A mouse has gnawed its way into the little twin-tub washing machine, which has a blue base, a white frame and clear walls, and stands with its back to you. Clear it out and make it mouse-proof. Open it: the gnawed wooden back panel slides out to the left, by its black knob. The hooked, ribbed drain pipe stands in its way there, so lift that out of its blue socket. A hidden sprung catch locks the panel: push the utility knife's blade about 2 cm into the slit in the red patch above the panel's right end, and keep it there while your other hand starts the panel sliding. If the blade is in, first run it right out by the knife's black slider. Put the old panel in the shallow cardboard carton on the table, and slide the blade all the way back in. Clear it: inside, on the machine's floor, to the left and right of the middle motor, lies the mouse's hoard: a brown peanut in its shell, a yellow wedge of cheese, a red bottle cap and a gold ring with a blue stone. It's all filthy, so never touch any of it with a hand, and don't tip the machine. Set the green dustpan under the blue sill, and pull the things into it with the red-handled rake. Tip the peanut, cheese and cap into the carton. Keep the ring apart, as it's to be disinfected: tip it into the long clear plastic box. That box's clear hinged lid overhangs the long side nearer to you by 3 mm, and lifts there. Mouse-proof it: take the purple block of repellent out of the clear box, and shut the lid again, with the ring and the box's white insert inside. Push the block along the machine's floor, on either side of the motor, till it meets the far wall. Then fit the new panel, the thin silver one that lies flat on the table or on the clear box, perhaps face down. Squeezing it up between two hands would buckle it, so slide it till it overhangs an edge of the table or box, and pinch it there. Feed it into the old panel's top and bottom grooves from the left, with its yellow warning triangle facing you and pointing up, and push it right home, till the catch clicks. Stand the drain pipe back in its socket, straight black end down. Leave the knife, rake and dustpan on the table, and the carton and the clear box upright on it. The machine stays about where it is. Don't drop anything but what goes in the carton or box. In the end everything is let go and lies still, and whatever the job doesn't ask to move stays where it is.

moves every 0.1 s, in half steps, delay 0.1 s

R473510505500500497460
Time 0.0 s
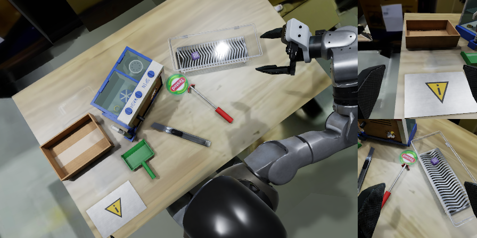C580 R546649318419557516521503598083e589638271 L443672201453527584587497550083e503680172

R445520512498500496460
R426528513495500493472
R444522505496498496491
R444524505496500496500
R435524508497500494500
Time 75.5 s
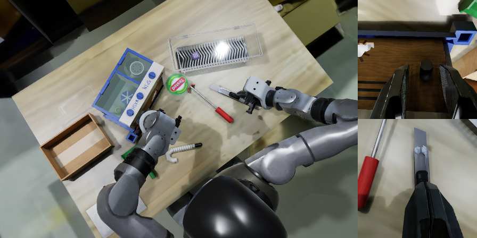C580 R543699305438572532545499589000e587627272 L470686283463590522451502413031e467624235

R497498500
hold
R497498500
R497498500
R496498499
R497498500
R497498500
R496498502
R496498502
R497498500
hold
hold
R497498500
R497498500
R497498500
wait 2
R494504500
R489506500500496500500
R493520499
R500530497
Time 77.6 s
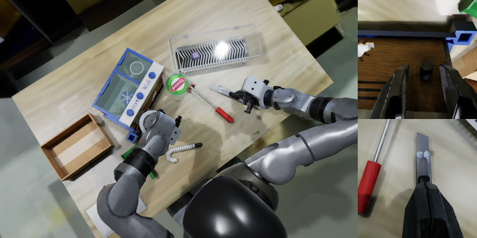C580 R541699305436571531543500590000e587627273 L470686283463590522451502413031e467624235

R507530498
R511528497
R510522498
R507520498
R508520497
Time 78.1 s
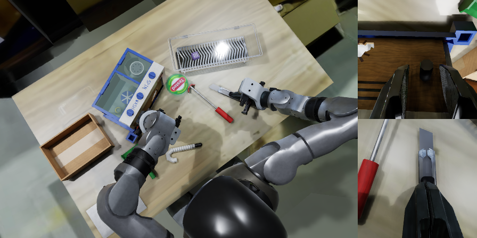C580 R539703305435569531542500591000e586631275 L470686283463590522451502413031e467624235

R513524495497500494500
R507522498495500493500
R499520501495502490500
R494520503494502489500
R493520505494504489500
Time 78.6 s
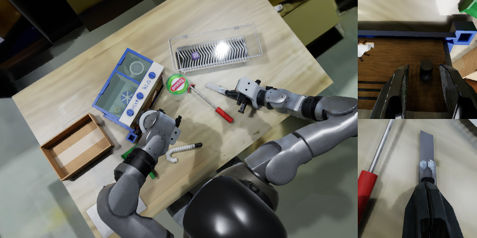C580 R536703307432566531540498591000e586634276 L470686283463590522451502413031e467624235

R504520501494504492500
R511520494493504490500
R538490483493504490500
R561460472493504490500
R543462483495502493500
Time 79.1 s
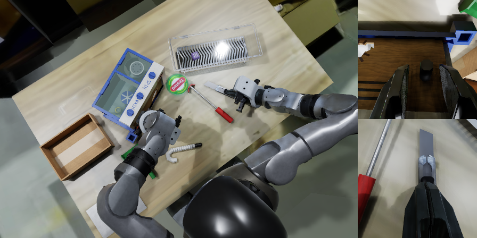C580 R539703306436571531542499591000e585632276 L470686283463590522451502413031e467624235

R496466507504498504500
R479482514506496508500
R493494505
R497498503
hold
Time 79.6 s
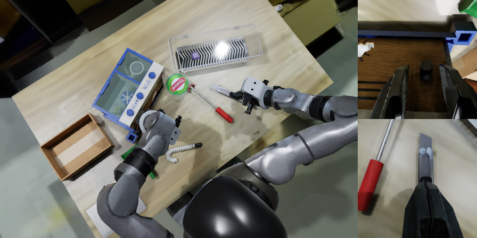C580 R541698305436571530541499591000e586626274 L470686283463590522451502413031e467624235

R503502503
R503502503
R503502503
R503502503
hold
R506518503500504500500
R507534504499506499500
R511536502499506499500
R514530497497504497500
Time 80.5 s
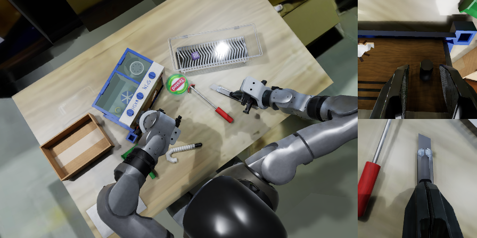C580 R540701306435570531543499591000e586628275 L470686283463590522451502413031e467624235

R514524494497504497500
R510520495
R500516500
R494516503497500492500
R490516505495500490500
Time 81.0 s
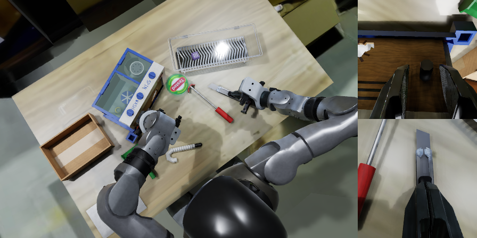C580 R539703307434567533544500590000e586632276 L470686283463590522451502413031e467624235

R488514508497502492500
R488512508495504493500
R488512508495504493500
R496512504495502493500
R504514498495502493500
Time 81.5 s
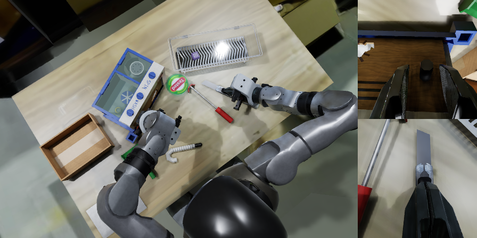C580 R533703310434568533543498590000e584632279 L470686283463590522451502413031e467624235

R511494494494502495500
R513476495494502495500
R507476498
R489480506
R493482505503500506500
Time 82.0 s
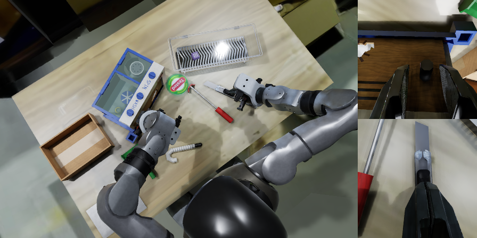C580 R537701308439572531544499590000e583628278 L470686283463590522451502413031e467624235

R511488497
R514488494
R511490494
R507492493
R508494494
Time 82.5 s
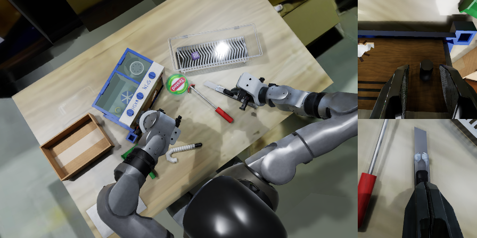C580 R539699308438572532545500589000e585627276 L470686283463590522451502413031e467624235

R508494494
R508492494
R507492495
R503494497
hold
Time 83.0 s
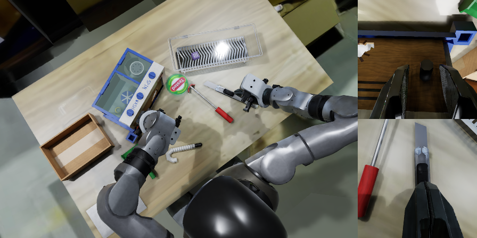C580 R541698306438572532545500589000e586626274 L470686283463590522451502413031e467624235

hold
hold
hold
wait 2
R492510503
R483518506
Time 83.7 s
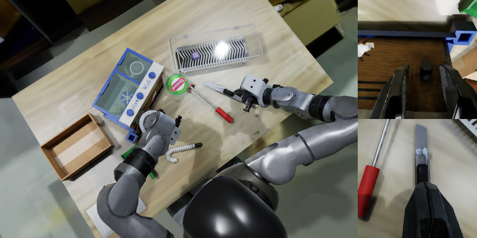C580 R540698306437571532545499590000e586626274 L470686283463590522451502413031e467624235

R483526509
R488530510
R497528506
R506524503
R511522500
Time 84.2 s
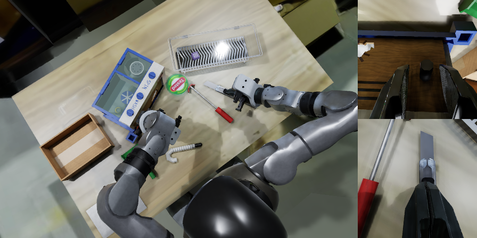C580 R535702308436570531543500590000e584630278 L470686283463590522451502413031e467624235

R507520501
R497514506
R493514507500500494500
R495508506498500493500
R499504504495502493500
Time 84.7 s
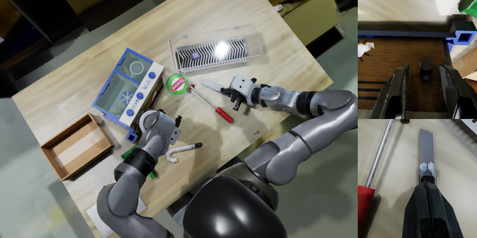C580 R533703309434568532543499590000e583632279 L470686283463590522451502413031e467624235

R500498503495504493500
R497494506497504494500
R495486506
R495478506
R503476500
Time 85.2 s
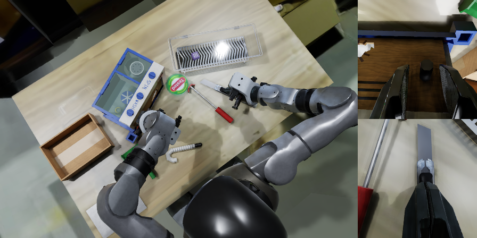C580 R534702309438572531544499590000e582630280 L470686283463590522451502413031e467624235

R511480497
R514486494
R512490492
R511492494
R510494495
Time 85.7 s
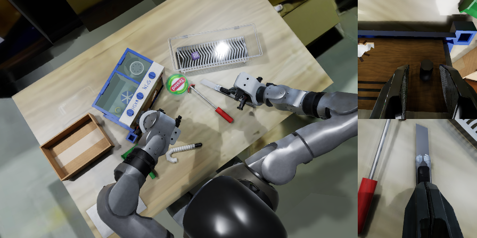C580 R537699308438572532545499589000e585628276 L470686283463590522451502413031e467624235

R507494495
R507496495
R507496495
R507496495
R504496498
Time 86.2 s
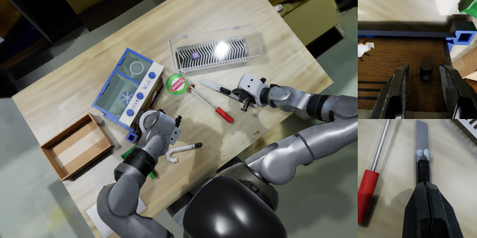C580 R539698307438572532545499590000e586627274 L470686283463590522451502413031e467624235

hold
hold
hold
hold
R500502500500500500540
R500502500500500500540
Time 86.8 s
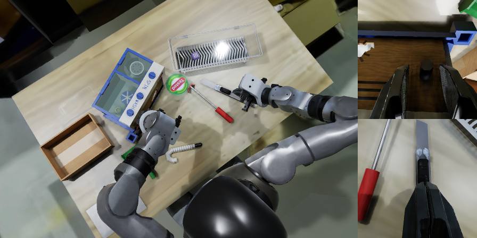C580 R540698307438571532544499590005e586627273 L470686283463590522451502413031e467624235

R497504500505500513529
R496508502511500526509
R500512503516500533500
R507520495514500532500
R503530494508500518500
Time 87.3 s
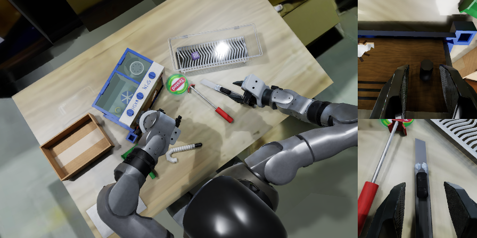C580 R537697309426555538545499589039e589635271 L470686283463590522451502413031e467624235

R494534497505498507500
R491532498
R493526502499498499500
R496524502
R496520502499500499500
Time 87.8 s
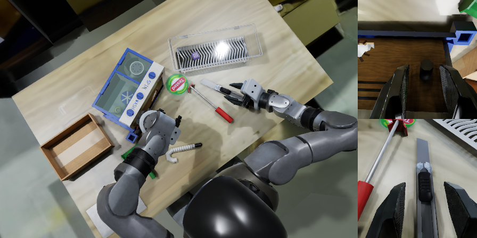C580 R535702309422548540545500589039e589645269 L470686283463590522451502413031e467624235

R497518500
R496514502500500500500
R494514503
R496514502
R499510501
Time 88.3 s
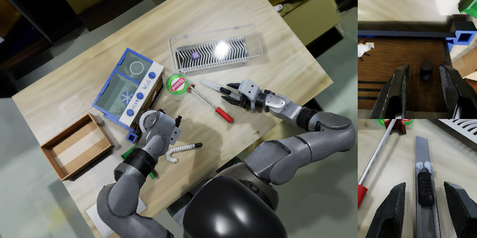C580 R534705310421547540546500589039e589649269 L470686283463590522451502413031e467624235

R500506500
R500504500
hold
hold
R500502500500500500461
R500502500500500500460
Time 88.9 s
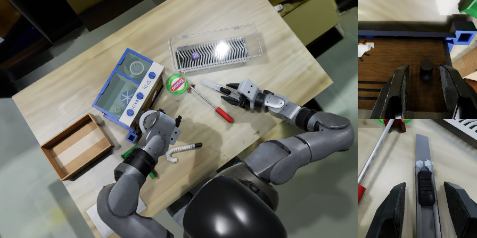C580 R534705310422547540546500589032e589650269 L470686283463590522451502413031e467624235

R500502500500500500475
R501502499500498500480
R500502500501498499480
R500502500501500499480
hold
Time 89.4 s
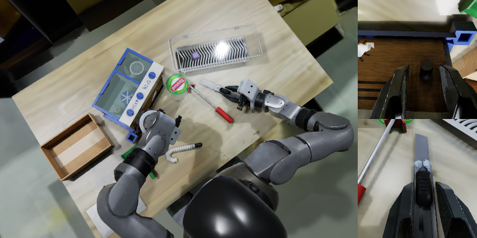C580 R533705310421547540545500589021e589650269 L470686283463590522451502413031e467624235

hold
hold
hold
hold
R493462496
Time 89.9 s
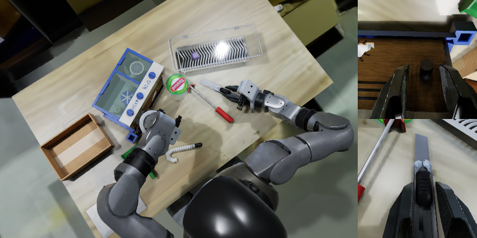C580 R534705310421547540545499589021e589649269 L470686283463590522451502413031e467624235

R487420493501496501490
R455420496506492505490
R417438505513490512490
R412464501513490509490
R420462486507496501490
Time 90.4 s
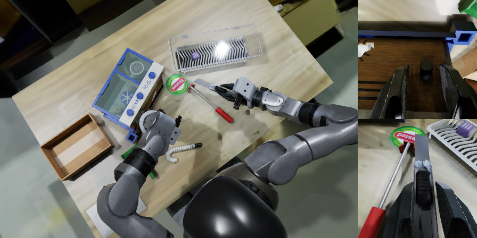C580 R526695309420546538541496591021e588640273 L470686283463590522451502413031e467624235

R420452475501502496490
R421422471496508499490
R431402472493516505490e488456510
R436392469492518509490e493466502
R434382469493516510490
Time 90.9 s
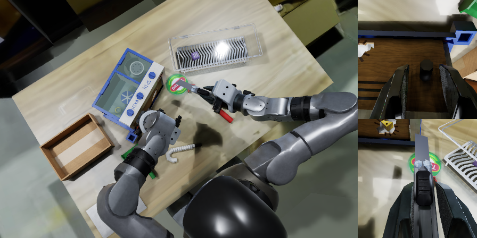C580 R512683304424549541545496589021e584633278 L470686283463590522451502413031e467624235

R455424475496508504490
R478460485
R493486499
R496490502
R496492502
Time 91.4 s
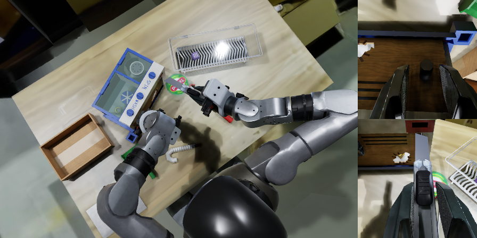C580 R505672300425549544550499586021e583630279 L470686283463590522451502413031e467624235

R496492502
R496492502
R496492502
R496492502
R496492502
R496492502
R497494500
R499496501
R499496501
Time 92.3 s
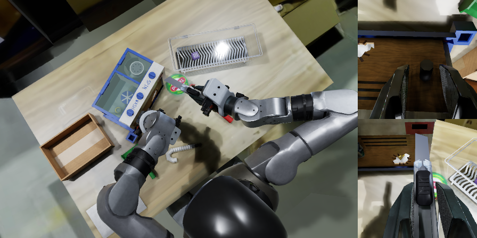C580 R505671300425548545550499586021e583630280 L470686283463590522451502413031e467624235

R499496501
R499496501
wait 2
R494498503
R490498505
R492498503
R496502507
R493502507500500500490
R495502506
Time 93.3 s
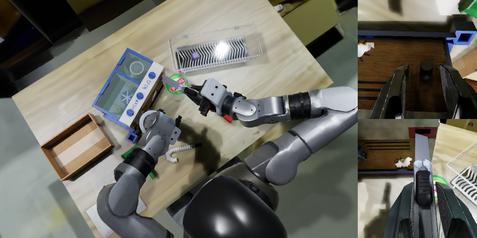C580 R503670300424548544549499587021e581630281 L470686283463590522451502413031e467624235

R499502507
R500502506
R502502504
hold
R502500504
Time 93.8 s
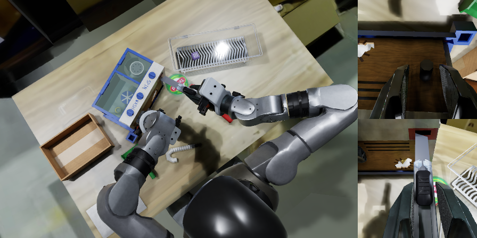C580 R502671301424548544549499587021e580629282 L470686283463590522451502413031e467624235

R502500504
R502500504
R502500504
R502500504
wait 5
R499500501
R497500503
R496500504
R494500503
R492500503
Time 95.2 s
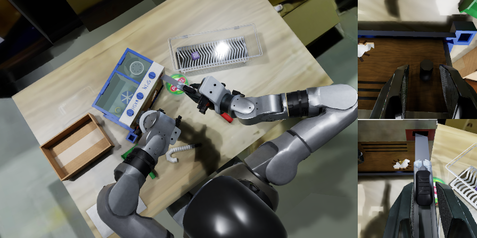C580 R502671302424548544550498587021e580629282 L470686283463590522451502413031e467624235

R489498506
R488500508
R492500506
R493500505
R492500506
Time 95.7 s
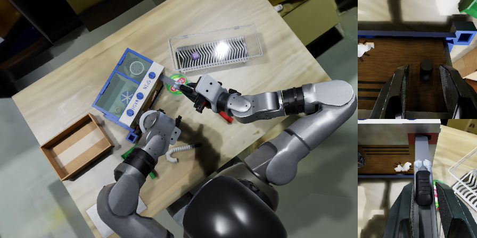C580 R500671302424548543549499587021e578628284 L470686283463590522451502413031e467624235

R489498506
R492498506
R492498506
R490500507
R489500509
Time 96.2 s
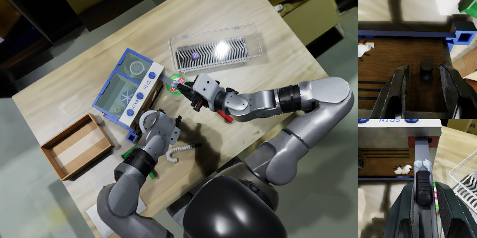C580 R498671303424548543549499587021e576628286 L470686283463590522451502413031e467624235

R492500506
R496498504
hold
hold
hold
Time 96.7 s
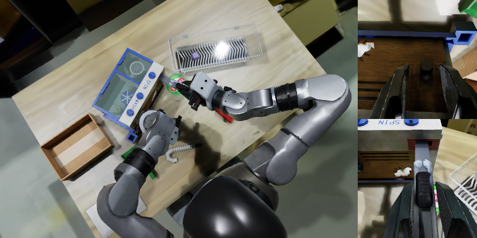C580 R497671304424548543549499587021e574627287 L470686283463590522451502413031e467624235

L500500500500500500495
L500500500500500500495
L500500500500500500494
L500500500500500500494
L500500500500500500494
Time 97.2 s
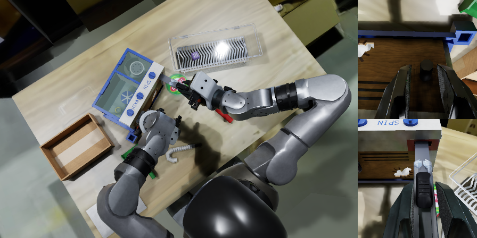C580 R497671304424548543549499587021e574627287 L470686283463590522451502413025e467624235

L500500500500500500494
L500500500500500500494
L500500500500500500494
L500500500500500500494
L500500500500500500495
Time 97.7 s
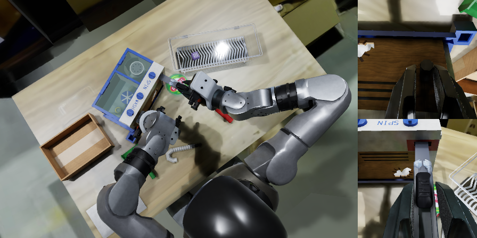C580 R497671304424548543549499587021e574627287 L470686283463590522451502413014e467624235

L500500500500500500495
L500500500500500500495
L500500500500500500495
L498500496500500500507
L495500493
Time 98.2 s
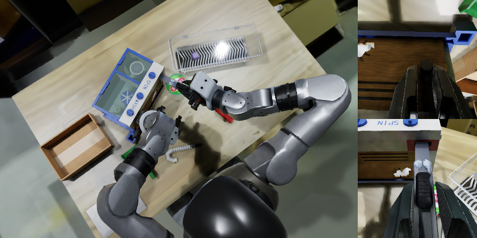C580 R497671304424548543549499587021e574627287 L470686283463590522451502413012e467624235

L494500489
L494500489
L494500489
L494500489
L492500488
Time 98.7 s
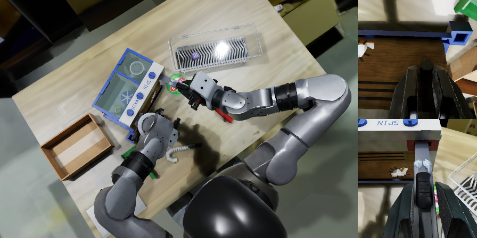C580 R497671304424548543549499587021e574627287 L469686281464591523451503413012e466624234

L492500488
L492500488
L494500489
L494500492
L497500494
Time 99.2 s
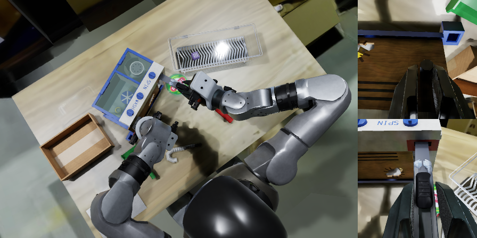C580 R497671304424548543549499587021e574627287 L467686279464591522452502413012e464623232

hold
hold
hold
L497500494
L494500492
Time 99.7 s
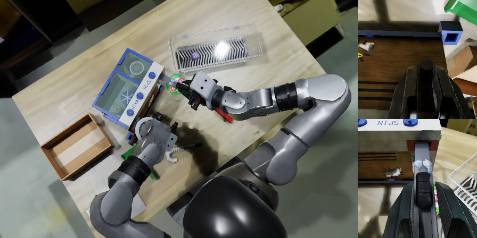C580 R497671304424548543549499587021e574627287 L467686278464590522452502413012e464623232

L495500490
L495500490
L495500490
L495500490
L495500490
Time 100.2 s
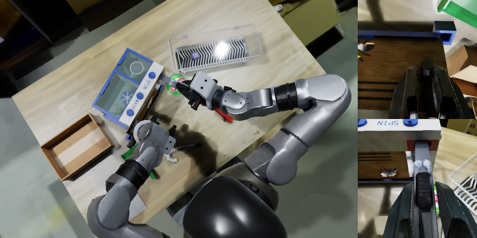C580 R497671304424548543549499587021e574627287 L466686276464590522452502413012e463623230

L494500492
L494500492
L495500490
L495500490
L495500490
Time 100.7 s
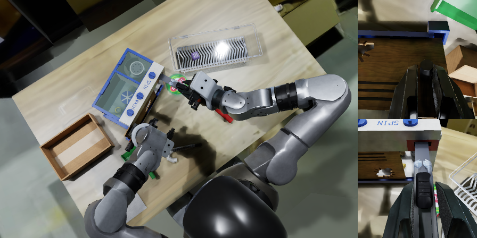C580 R497671304424548543549499587021e574627287 L465686274464591522451502413012e462622228

L494500492
L495500490
L495500490
L494500492
L495500493
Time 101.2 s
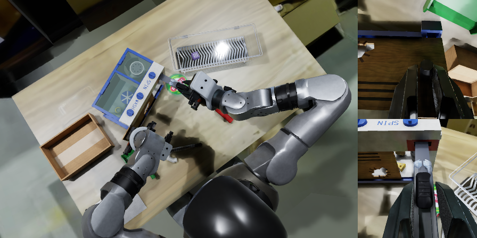C580 R497671304424548543549499587021e574627287 L464686272464591522452502413012e461622226

L495500493
L495500490
L495500490
L495500490
L494500492
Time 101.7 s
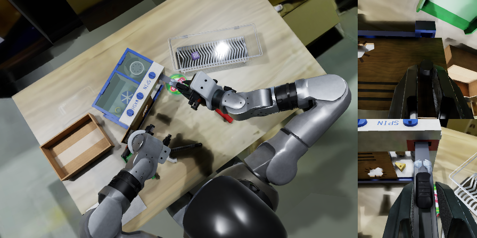C580 R497671304424548543549499587021e574627287 L463686270464590522452502412012e460621225

L495502490
L494500492
L494500492
L495500490
L495500490
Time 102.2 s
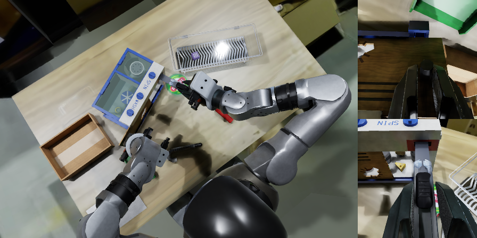C580 R497671304424548543549499587021e574627287 L461686268464591522452502413012e459621223

L494500492
L494500492
L494500492
L494500492
L495500493
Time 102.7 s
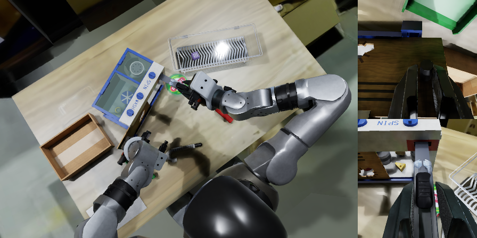C580 R497671304424548543549499587021e574627287 L460686266464591522452502412012e458620221

L494500492
L494500492
L495500490
L495500493
L494500492
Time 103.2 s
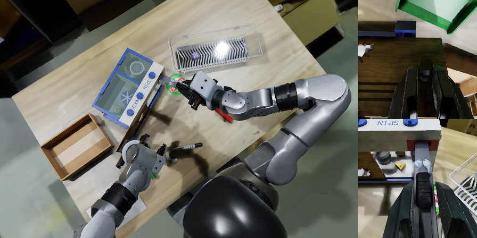C580 R497671304424548543549499587021e574627287 L459687263464591522452502412012e457620218

L494500492e492508488
L495500490e491508486
L495500493
L497500492
L497500492
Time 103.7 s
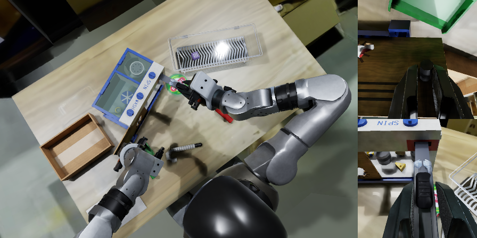C580 R497671304424548543549499587021e574627287 L458686262464590523451502413012e456621216

L495502490
L495502490
L495502490
L495502490
L495502490
